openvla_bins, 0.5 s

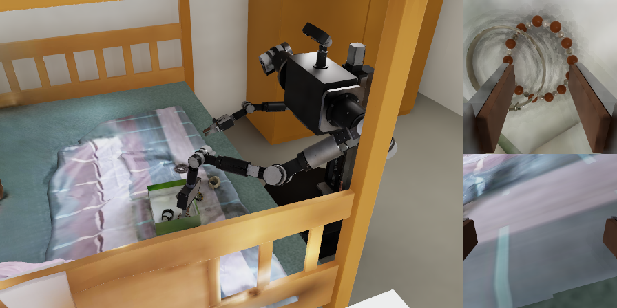R -147 -124 2373, -88 48 -4, -20 -28 94, 74. L -209 266 1859, -19 80 56, 34 -49 81, 32. Camera 1308, 0 -83 -56

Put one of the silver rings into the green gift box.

128 128 128 128 128 128 255 128 125 126 128 129 128 111
